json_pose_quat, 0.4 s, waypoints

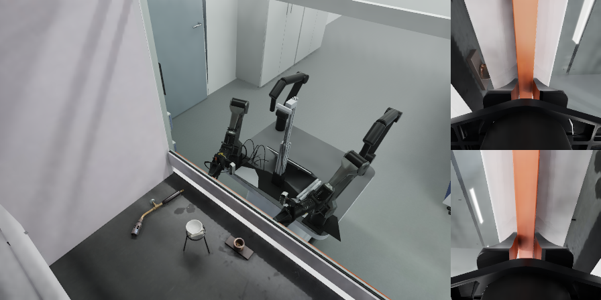R 300 -178 141, 93 37 4, 5 0 -100, 20. L 288 205 141, 95 -30 3, -3 0 100, 20. Camera 889 480 1155, -53 -50 -69, -69 73 0
{"right": {"position": [0.300, -0.178, 0.141], "rotation": [0.594, -0.575, 0.384, -0.411], "gripper": 0.020}, "left": {"position": [0.288, 0.205, 0.141], "rotation": [0.577, 0.565, 0.406, 0.428], "gripper": 0.020}}

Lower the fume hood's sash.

{"right": {"position": [0.296, -0.180, 0.107], "rotation": [0.571, -0.598, 0.402, -0.393], "gripper": 0.000}, "left": {"position": [0.281, 0.207, 0.107], "rotation": [0.557, 0.585, 0.422, 0.411], "gripper": 0.001}}
